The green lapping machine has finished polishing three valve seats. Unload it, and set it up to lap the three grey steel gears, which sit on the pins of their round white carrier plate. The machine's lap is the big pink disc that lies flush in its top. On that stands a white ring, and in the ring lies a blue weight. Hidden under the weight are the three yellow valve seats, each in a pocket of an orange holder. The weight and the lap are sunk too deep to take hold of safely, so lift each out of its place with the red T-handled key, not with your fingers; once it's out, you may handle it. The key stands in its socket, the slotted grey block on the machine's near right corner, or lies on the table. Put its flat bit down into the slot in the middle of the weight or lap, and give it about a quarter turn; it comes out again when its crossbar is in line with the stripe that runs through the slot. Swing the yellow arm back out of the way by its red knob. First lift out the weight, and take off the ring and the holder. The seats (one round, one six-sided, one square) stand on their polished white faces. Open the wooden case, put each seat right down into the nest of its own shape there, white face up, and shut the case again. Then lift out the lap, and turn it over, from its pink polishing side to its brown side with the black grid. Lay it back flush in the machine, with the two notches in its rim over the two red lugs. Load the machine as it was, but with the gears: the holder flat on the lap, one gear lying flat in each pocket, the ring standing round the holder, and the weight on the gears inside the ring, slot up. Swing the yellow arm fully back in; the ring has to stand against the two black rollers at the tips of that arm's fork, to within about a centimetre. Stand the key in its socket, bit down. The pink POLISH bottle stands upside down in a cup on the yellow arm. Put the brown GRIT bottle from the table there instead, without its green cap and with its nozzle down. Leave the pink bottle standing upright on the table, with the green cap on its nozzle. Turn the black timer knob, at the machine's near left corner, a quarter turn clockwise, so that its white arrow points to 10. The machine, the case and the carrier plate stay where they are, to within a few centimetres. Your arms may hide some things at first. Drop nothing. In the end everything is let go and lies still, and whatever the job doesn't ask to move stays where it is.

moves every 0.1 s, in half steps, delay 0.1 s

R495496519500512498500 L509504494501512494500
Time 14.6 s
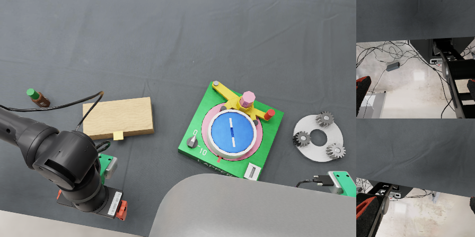C572 R579660240493599486600507498097 L460656247496596473597497475098

R488492537502522498500 L517508491504526487500
R476484573503536495460 L548518486507550472460
R466476595503546495460 L572528479510570462460
R457472615507550495460 L592538478513578459463
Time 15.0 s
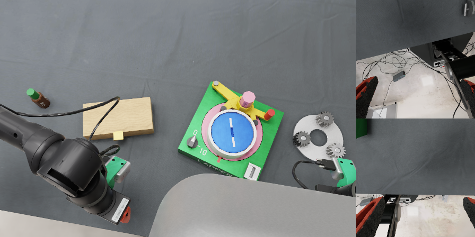C572 R575658255494599489595503468058 L470660247507598479579482441059

R454470622507550495476 L600542483515578459482
R453472624505548495489 L608548481519578458493
R453474624505548495500 L609552485523574457500
R450478622505548495500 L604558482525572459500
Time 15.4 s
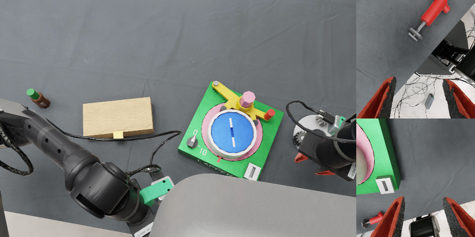C572 R569654276495600494578501437041 L489668245525596485534477409047

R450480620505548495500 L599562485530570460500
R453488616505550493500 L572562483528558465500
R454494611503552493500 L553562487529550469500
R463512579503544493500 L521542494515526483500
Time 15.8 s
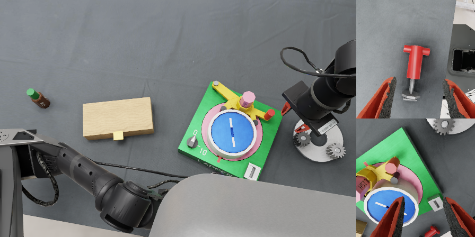C572 R562652300498600499546500411041 L507679243546589491484499401047

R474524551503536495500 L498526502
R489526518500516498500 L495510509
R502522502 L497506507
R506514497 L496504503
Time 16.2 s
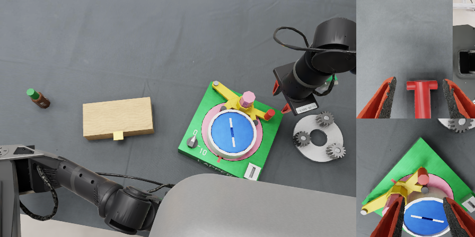C572 R560655307500600501531501405041 L507683243547588490483498402047

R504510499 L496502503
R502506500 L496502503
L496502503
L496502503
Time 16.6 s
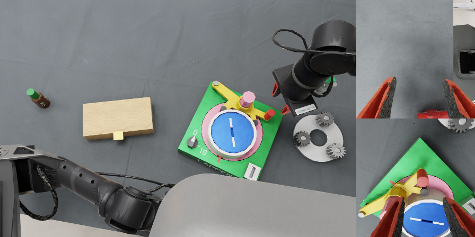C572 R560655307500600501531501405041 L507683243547588490482498402047

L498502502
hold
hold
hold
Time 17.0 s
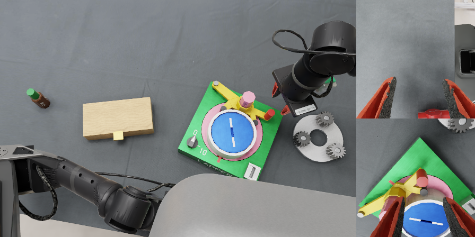C572 R560656307500600500532500405041 L507683243547588491482499402047

hold
R500518498 L479492496
R497538494 L458482491502496500500
R497562492 L422474485502490500500
R497578492 L399470479500488500500
R497570492 L395494482496486503500
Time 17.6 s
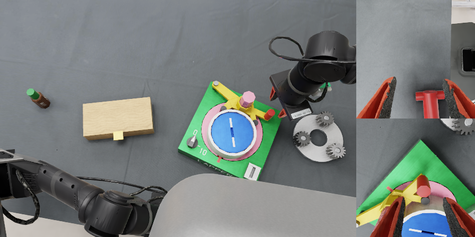C572 R561665307501600502531501405041 L495679242548588495487501401047

R497558492 L405512492499486504500
R495536497 L447524497499492504500
R494524501 L484526499
R492510501500498502471 L510516498
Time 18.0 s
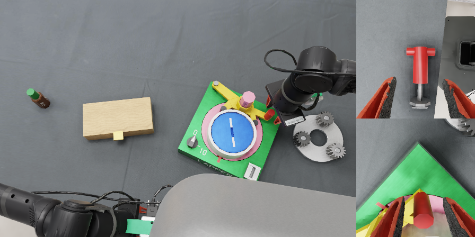C572 R561674307501600500531500405035 L483683241546589497493501400047

R492504499500498502471 L510506496
R494500499500498500483 L510500496
R494500499500498500494 L508500497
R494500499500498500494 L506500497
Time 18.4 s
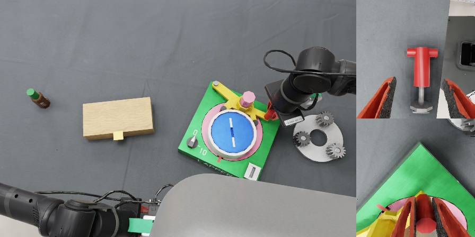C572 R561674307501600500531500405018 L484683241546589497493500400047

R494500499500500500494 L506498497
R494500499500498500504 L506498497
R494500499 L504498497
R494500499
R494500499
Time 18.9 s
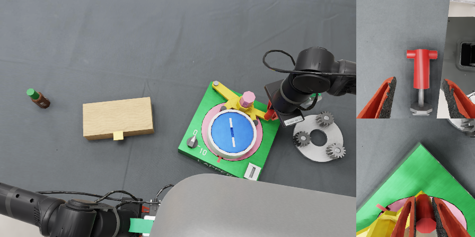C572 R561674307501600500532500405018 L484683241547588497493500400047

R496500499
R496500501
R496500501
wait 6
R507498519502490500500 L499522494
R518496535504480497500 L498544490
R527496560505462493500 L496558489
R532496578508448488500 L499556494
R524494589512444488500 L502540500
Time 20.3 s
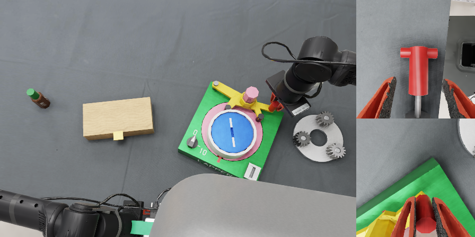C572 R567674317505600503559499419018 L484692240547588497493500400047

R514494591512444488500 L502524500
R504494595514444489500 L502510502500500500463
R494496594515444491500 L502506500500500500463
R483496590513444494500 L500502500500500500477
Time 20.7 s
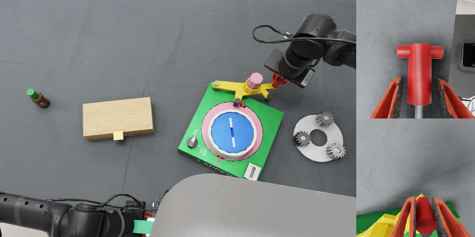C572 R569674335508599515587500451018 L485695240547588497493500400022

R479494587513444494500 L500502500500500500489
R482496560510458496500 L500502500500500500489
R488496535506472497500 L500502500500500500489
R498496514502488498516
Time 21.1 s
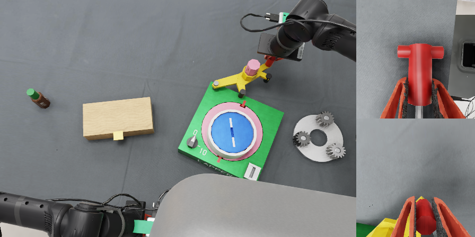C572 R565674349504597525598500482020 L485695240547588497493500400022

R504496501500498498516
R510498496498502498511
R518498497
R518498497
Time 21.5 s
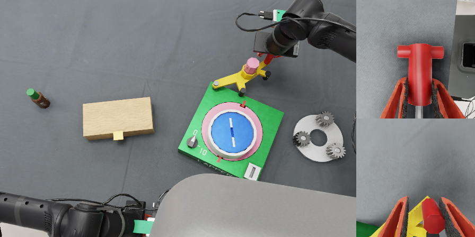C572 R563673349504597525599501484033 L485695240547588497493500400022

R517498495
R515498495
R516500497
R512500500
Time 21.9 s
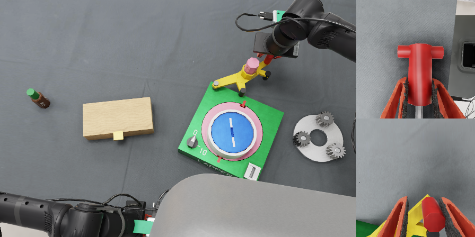C572 R563674349504597524599500484033 L485695240547588497493500400022

R510500500
R506500499
hold
hold
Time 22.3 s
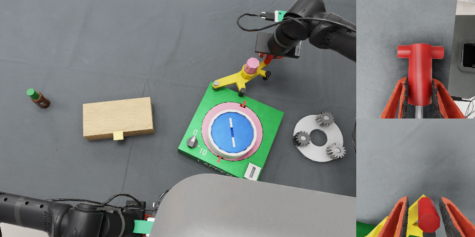C572 R564674349504597524599500483033 L485695240547588497493500400022

hold
hold
hold
hold
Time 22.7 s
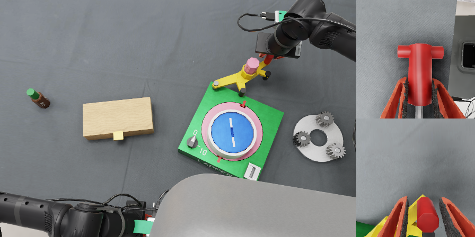C572 R564674349504597524599500483033 L485695240548588497493500400022

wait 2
R500480498 L498492500
R501460494 L498482502
R504430485503494506500 L499460504
R508412478506490509500 L498440502
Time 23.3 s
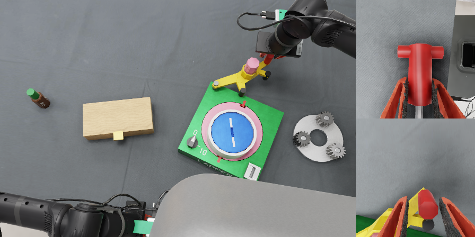C572 R562668346502597523599501486033 L484694239546589495493499400022

R495412448510474521506 L517430526512498486490
R478422421513460530506 L528430546520494474490
R468438398512456536500 L549432581527490467490
R469452392510458535500 L567430604532490460490
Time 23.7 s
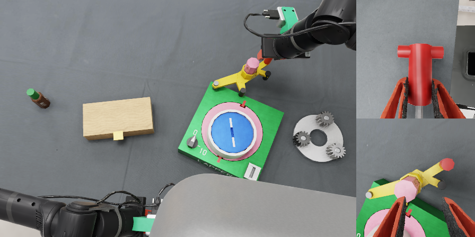C572 R553651328473592527596523517038 L492680250561579509499513401022

R464464386510458535500 L579432616534492460490
R455470382510456537500 L581438614532492462490
R457476392510456537500 L589436613532494460490
R459484402508458535500 L590434606530494460490
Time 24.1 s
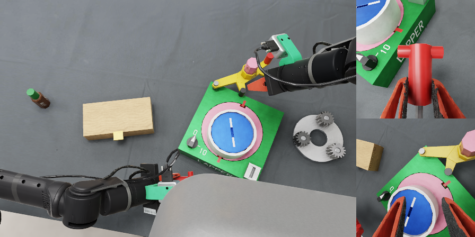C572 R543645308445581521578540547038 L505671271576559527510530405022

R471490436505468528500 L589436604530494462490
R479494463502476522500 L591436602532494460490
R490496488500488512500 L584442595533494458490
L576448588534494460490
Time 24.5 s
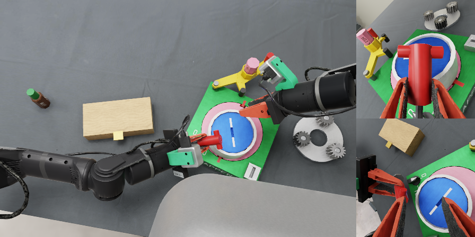C572 R538643298431571511560549563038 L521661293586529543528544415022

R503502504 L550460556527496467490
L531464529522498474490
L514476508512500486490
L508490499
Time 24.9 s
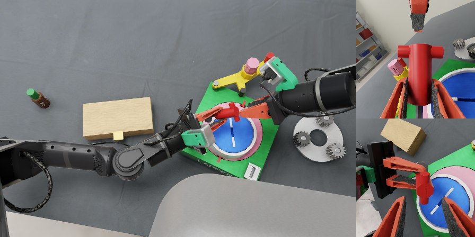C572 R538643298430571511560550562038 L528656303587507549539551423022

L505488495
L503486495
L503486495
L503486495
L502490498
L502492498
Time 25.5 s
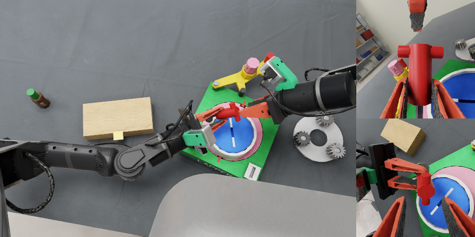C572 R538643298430571511561550562038 L528656302587507549539551423022

L502494498
hold
hold
hold
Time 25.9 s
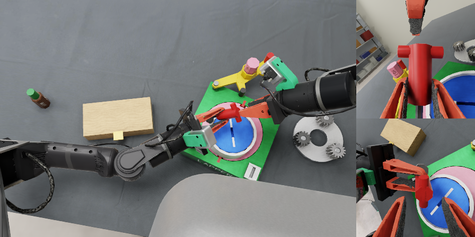C572 R538643299430571511561550562038 L528655302587506548539550423022

hold
R490512502
R482524503
R470536501
R457540499
R457534497
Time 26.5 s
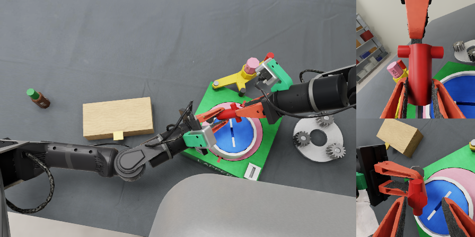C572 R535649300431571513562549562038 L528655302587506548539550423022

R463528498
R473518499
R480512499
R488506500502498500471
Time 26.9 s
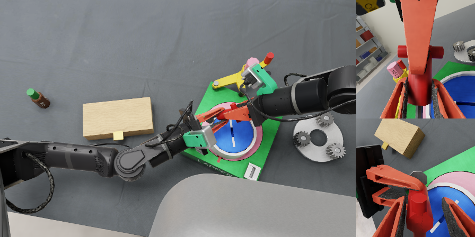C572 R531653300430571512561550562038 L528655302587506548539550423022

R492502499502500500471
R496500501502500500483
R498500500502498498488
R498500500502498498488
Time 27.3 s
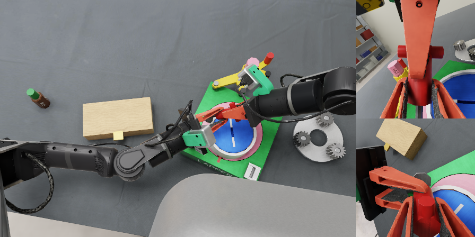C572 R530653300430570512560550562022 L528656302587507549539550423022

R498500500502500500488
hold
hold
hold
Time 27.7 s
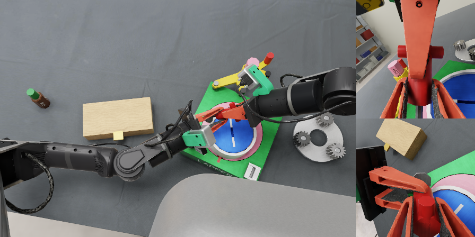C572 R530653300430570512560550562022 L528656302587507549539550423022

hold
L504500497500502500514
L508502497500502500514
L504502499500500500510
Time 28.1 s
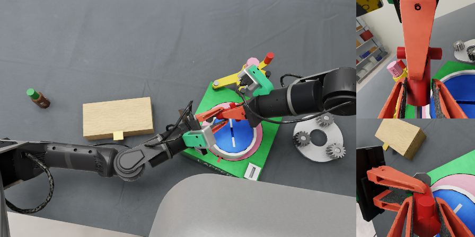C572 R530653300431571513561548563022 L529655301588506547538550422033

L497504507
L475504496
L455502484
R510486500 L421514477490486502500
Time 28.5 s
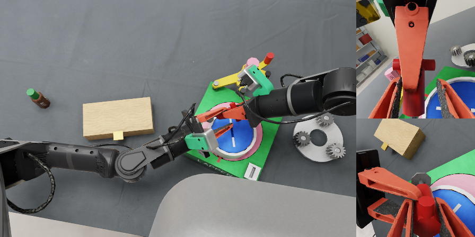C572 R530653300431571513561549563022 L528652298589504546538551423034

R525472502498498500490 L394534476478474504500
R523472504511474494490 L372556476468462502466
R516476511522452488490 L360570480462454501466
R505482505528432485490 L355584481460454503481
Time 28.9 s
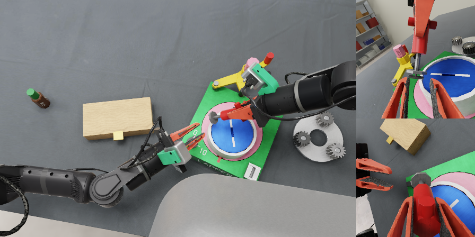C572 R535650300432574501545540580022 L504662291576515564558531424000

R493482495534416484490 L357582480462456503500
R486484488536412484490 L357580482464456502500
R483486487534412484490 L358578480462456503500
R485488484533412482490 L369572482462454503500
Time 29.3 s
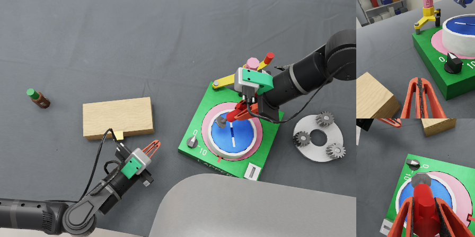C572 R535649298447583482489514598022 L480677287555532577578511439000

R485490486535412482490 L378566485462454503500
R485492484535410482490 L415548490468462502500
R485496484537410481490 L442532496474470504500
R487500486537410481490 L471514499486484502500
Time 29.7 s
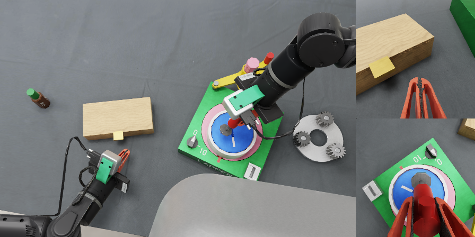C572 R535649296469593479439497579022 L466685285538548579590500456000

R489502484535410482490 L484506503496494503500
R489506484535410482490 L486506502
R489510486535408482490 L486506502
R494514491530422485490 L486506502
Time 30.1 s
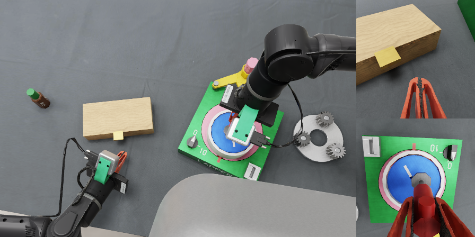C572 R534650294492599492403494524022 L466685284538549578590499457000

R497518494524436488490 L486506502
R504524499513466494490 L490504502
R508528501504490497490 L494502501
R509522503 L494502501
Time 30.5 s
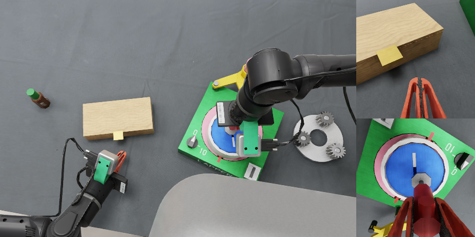C572 R534653295497600502400497495022 L465685285537550579591499458000

R506512501 L496502501
R506504501
R507500503
R507500503
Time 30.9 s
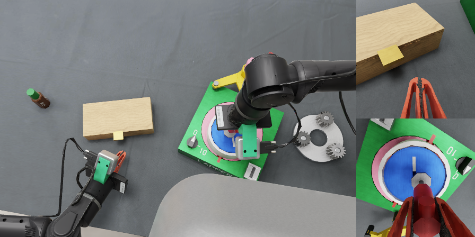C572 R534655294498600501400498494022 L465685285536550579591500458000

R507500503
R507500503
R504500501
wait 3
R502502502 L493506517
R504504501 L488514535
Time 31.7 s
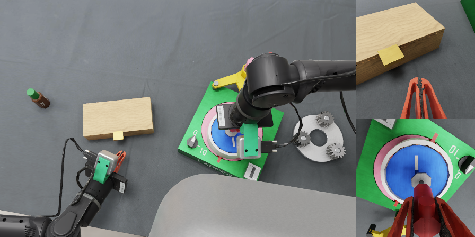C572 R535655294498600502400498494022 L464686285536551578591499459000

R504504499 L486516547502498500500
R504504497 L490514548
R504504499 L497508539
R504504499 L502498532
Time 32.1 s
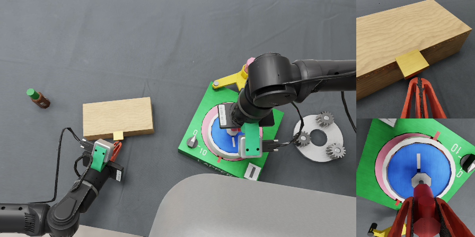C572 R536656295498600502400498495022 L461689295534550579592500460000

R504504499 L505486519
R504504499 L506474511
L507464507498500500500
L510456508498502500500
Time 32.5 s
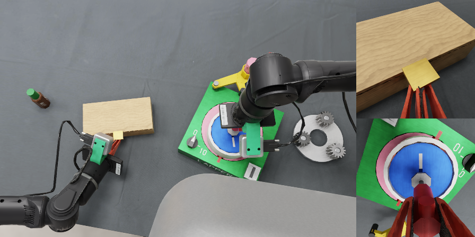C572 R536656295498600502400498495022 L461688296533553578592499461000

L510448512498502500500
L509444517496502503500
L508432525492502503500
L505422532490502504500
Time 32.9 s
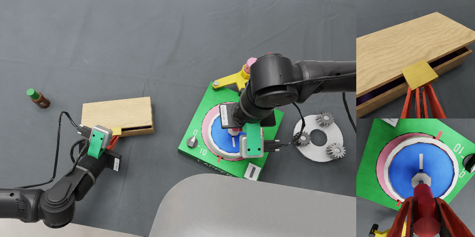C572 R536656295498600502400498495022 L461680297531560573592499462000

L502420546490504504500
L499426555489504506500
L496434570489502506500
L499438577491502506500
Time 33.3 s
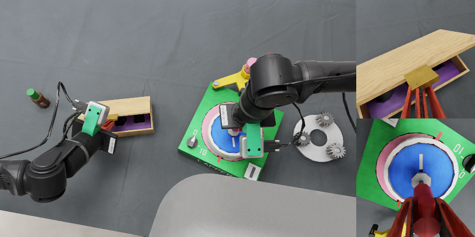C572 R536656295498600502400498495022 L459669305529571564592498461000

L500448583491502506500
L501456585489500508500
L501470585487500508500
L502482583489502506500
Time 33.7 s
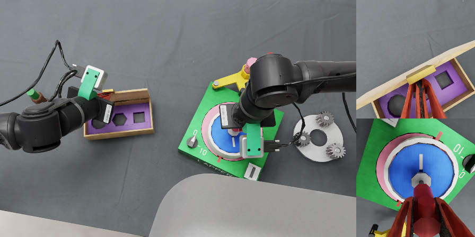C572 R536656295498600502400498495022 L457662320524580556592499461000

L504494558490502504500
L508502533494502503500
L508490499
L506478477498504500500
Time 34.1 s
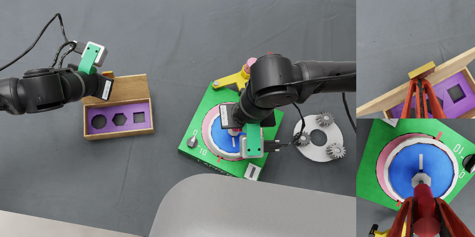C572 R536656295498600502400498495022 L456662327522583552592500462000

L504496442492504501500
L496522419489500506500
L496536405485500507500
L497540401483502507500
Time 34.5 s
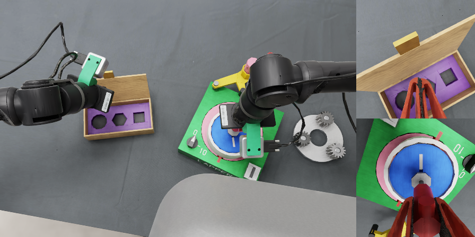C572 R536656295498600502400498495022 L456665311519588544592500461000

L494526432487502504500
L497516460490502502500
L499508482
L503502491
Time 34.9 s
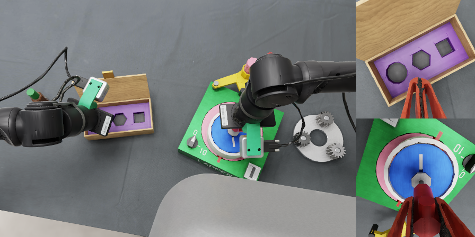C572 R536656295498600502400498495022 L455668305517590539592499461000

L503502493
L503500495
L503500495
L503500495
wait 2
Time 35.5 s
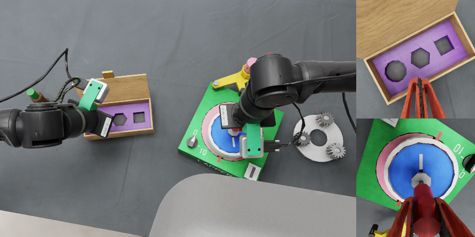C572 R536656295498600502400498495022 L455668304518590539592499460000

hold
hold
R500500498
R500502498
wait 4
R500502498
R500506498
R500508500
R500508502
R500510502
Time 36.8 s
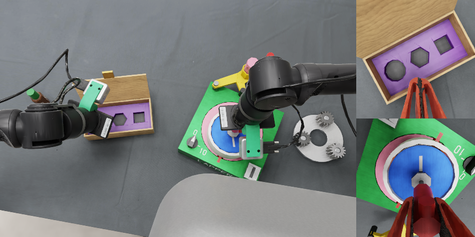C572 R536658294498600502400498494022 L455668304518590539592499460000

R500510502
R500506500
R502502502
hold
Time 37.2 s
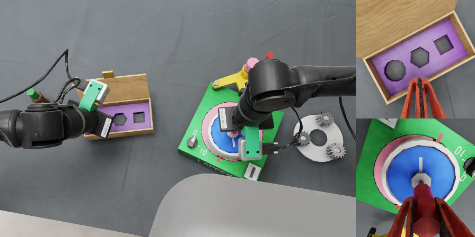C572 R536659294498600502400498494022 L455668304518590539592499460000

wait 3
R500502502
R498502502
hold
R498504500
R498504500
R498504500
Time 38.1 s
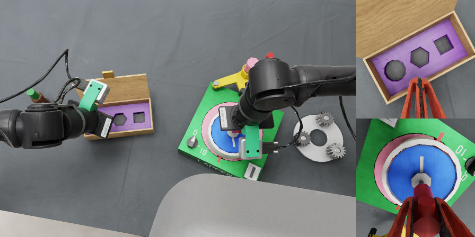C572 R536659295498600502400498495022 L455668304518590539592499460000

R496502501500514500490
R494502499500526500490
R494500499500552500490
R496500499500576500490
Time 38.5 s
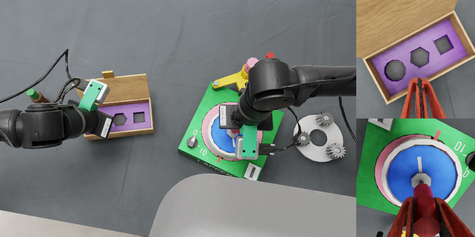C572 R536659295498600502402498518022 L455668304518590539592499460000

R494500499500586498490
R494500501500588498490
R494500501500590498490
R496500501502592500490
